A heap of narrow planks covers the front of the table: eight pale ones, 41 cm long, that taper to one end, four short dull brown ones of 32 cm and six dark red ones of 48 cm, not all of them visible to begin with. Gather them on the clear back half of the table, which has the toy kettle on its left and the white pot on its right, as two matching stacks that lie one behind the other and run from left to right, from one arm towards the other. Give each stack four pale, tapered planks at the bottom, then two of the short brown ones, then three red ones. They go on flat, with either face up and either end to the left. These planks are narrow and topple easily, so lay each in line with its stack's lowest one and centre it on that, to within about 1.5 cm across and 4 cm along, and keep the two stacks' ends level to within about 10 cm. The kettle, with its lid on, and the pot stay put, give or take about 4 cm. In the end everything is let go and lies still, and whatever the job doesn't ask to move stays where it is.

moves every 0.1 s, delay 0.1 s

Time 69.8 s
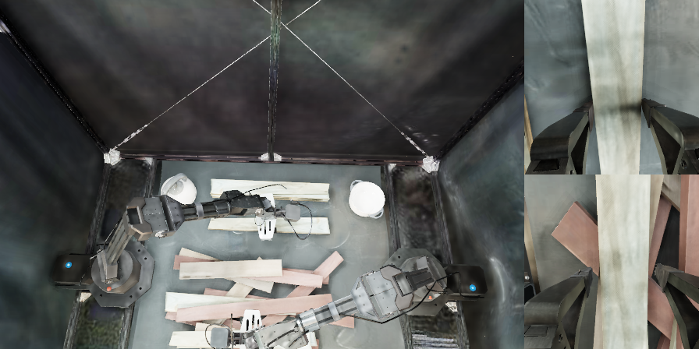C565 R485802254475597499504502600062 L507816344525597500497501400047

R500499500500500501473 L500500500500500500517
R500500500500500501484 L500500500500500500512
R500500500500500500489
R500499500500500500489
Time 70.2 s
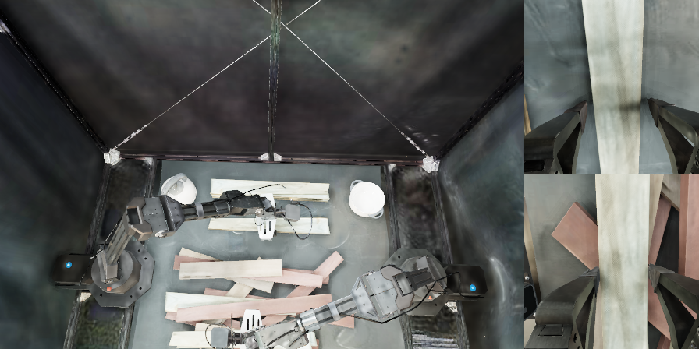C565 R485802254475597499504502600047 L507816344525597500497501400062

R500500500500500500489
hold
R500487500 L500488500
R500474500 L500476500
R510462514 L498456501
R517452526 L497437502
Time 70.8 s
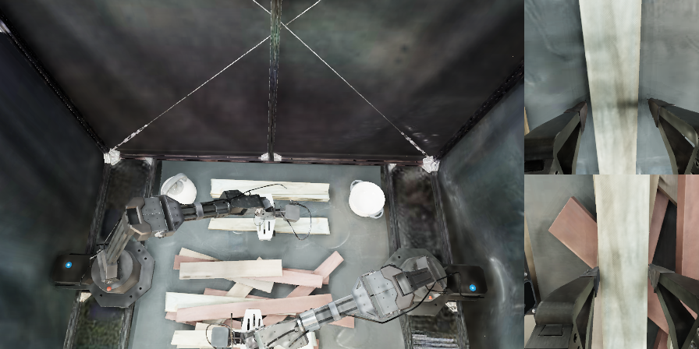C565 R486800255477597500505501600047 L505814343522597499497500400062

R522461534 L490440503501500497500
R524476536 L483449503501499497500
R525486534 L477458503501499497500
R516490520 L481473504
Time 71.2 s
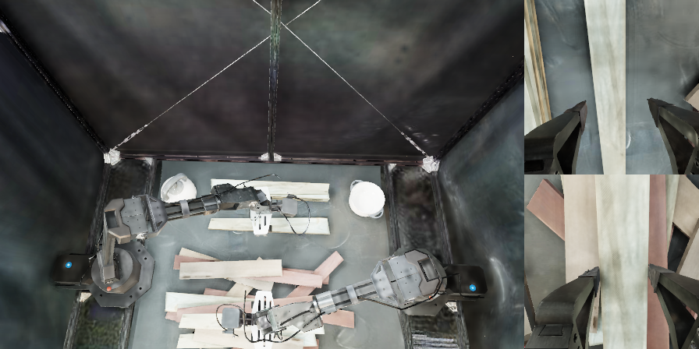C565 R494790266476597500505501600047 L502797342524597499496500400062

R516492520 L477479506
R520495523 L470481505
R523494529 L464477505
R515495522 L474483506
